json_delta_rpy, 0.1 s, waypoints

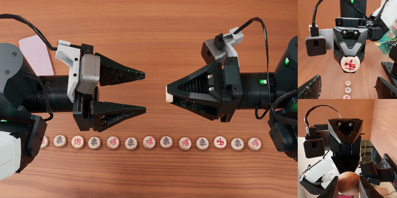R 233 -17 244, -2 100 -2, 0 -2 -100, 23. L 231 43 249, 4 -100 0, -100 -4 2, 55. Camera -7 20 707, 44 1 -90, 1 -100 0

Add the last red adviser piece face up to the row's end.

{"right": {"position": {"x": -2.4, "y": -1.6, "z": 4.8}, "rotation": {"roll": 0.5, "pitch": -0.5, "yaw": 0.5}, "grip": 0.00}, "left": {"position": {"x": -5.3, "y": 0.0, "z": 2.1}, "rotation": {"roll": -0.1, "pitch": -1.7, "yaw": -1.5}, "grip": 0.62}}
